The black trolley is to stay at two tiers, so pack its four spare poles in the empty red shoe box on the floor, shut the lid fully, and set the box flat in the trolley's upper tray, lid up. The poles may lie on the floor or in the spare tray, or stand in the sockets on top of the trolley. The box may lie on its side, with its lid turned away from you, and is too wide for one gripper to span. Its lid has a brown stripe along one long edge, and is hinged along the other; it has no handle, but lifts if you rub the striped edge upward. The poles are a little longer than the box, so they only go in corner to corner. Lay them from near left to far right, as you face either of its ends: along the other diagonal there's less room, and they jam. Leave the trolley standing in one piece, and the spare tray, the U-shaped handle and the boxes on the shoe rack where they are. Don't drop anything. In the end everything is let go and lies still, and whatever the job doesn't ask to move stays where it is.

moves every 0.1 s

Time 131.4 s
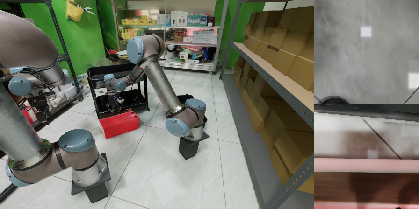C531 R413669493504599490587501549041 L339626413501600500544499410087

R505500501498482508500
R506499501498478510500
R507498501499474512500
R508497501499471513500
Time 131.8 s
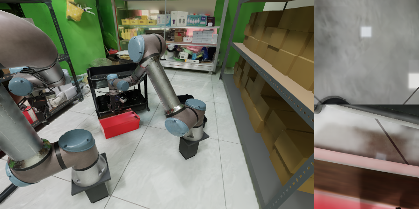C531 R415669494498599488576509564041 L339626413501600500544499410087

R509496501500468515500
R510495501501466516500
R510495500502464517500
R510494500504462518500
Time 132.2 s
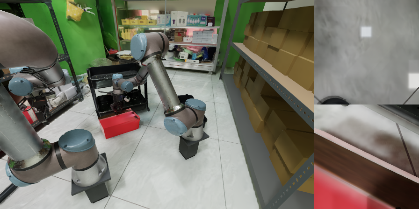C531 R417668494489598486554517583041 L339626413501600500544499410087

R511493499506461519500
R511492499507461519500
R511490499509461520500
R511489498510462519500
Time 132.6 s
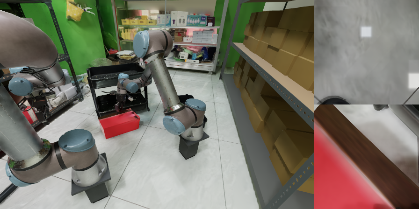C531 R419667493480597486526519595041 L339626413501600500544499410087

R511489498511462519500
R511488497512464518500
R510488497513465518500
R510488497513468517500
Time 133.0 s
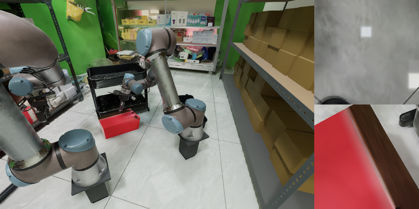C531 R422664493468594487489510599041 L339626413501600500544499410087

R509488497513470516500
R508489497512473514500
R507490497511477512500
R506491497510480510500
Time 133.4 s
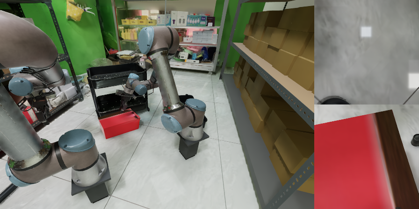C531 R424661492460591487466498594041 L339626413501600500544499410087

R505492498509485508500
R504494499507489506500
R503496499504493504500
R501497500502496502500
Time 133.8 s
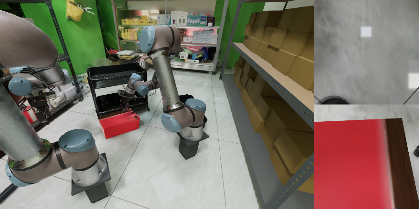C531 R425660491456589488456490590041 L339626413501600500544499410087

hold
hold
hold
R504501504501499501500
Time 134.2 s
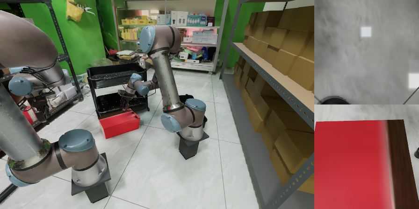C531 R425659491456589488455490589041 L339626413501600500544499410087

R516504513502498501500
R533508525503496502500
R552512535504495502500
R568515543505493503500
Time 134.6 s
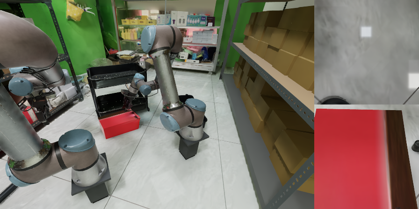C531 R432661497455588489453487587041 L339626413501600500544499410087

R577517545505493504500
R579517542506492504500
R572515535505493504500
R557511525504495504500
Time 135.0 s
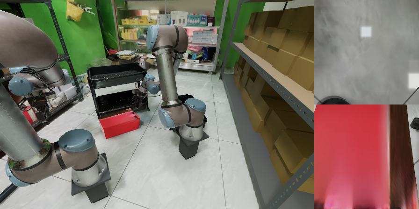C531 R448664506453588490448482584041 L339626413501600500544499410087

R539507516503497503500
R523504509502498502500
R512502504
R506501502
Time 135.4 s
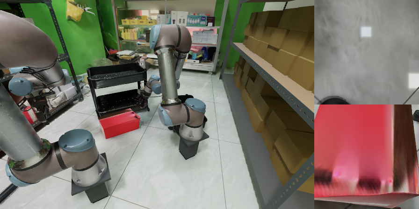C531 R457666510451587490446479582041 L339626413501600500544499410087

R503501500
hold
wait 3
L501502503
L502508510502499500500
